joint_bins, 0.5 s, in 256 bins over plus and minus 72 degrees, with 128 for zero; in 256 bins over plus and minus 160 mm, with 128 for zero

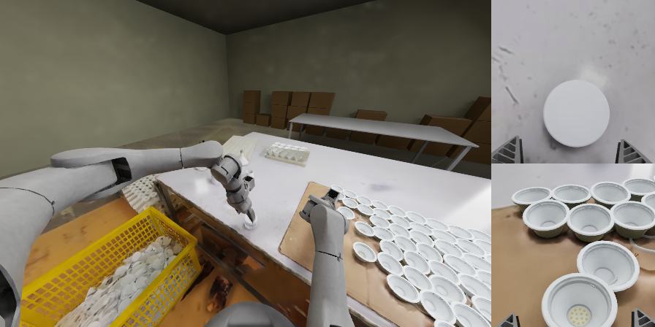R joints -52 21 8 -124 9 -55 -53, 533 -412 87, 50 -62 -61, -78 -63 1, 83. L joints -29 40 90 -105 -132 54 56, 496 21 96, 23 -18 -96, -60 -80 0, 73. Base. Camera 45 24 646, 87 0 -50, 0 -100 0

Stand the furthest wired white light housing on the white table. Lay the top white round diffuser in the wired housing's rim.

130 125 132 133 129 131 131 179 121 122 138 133 131 122 120 154 128 128 128
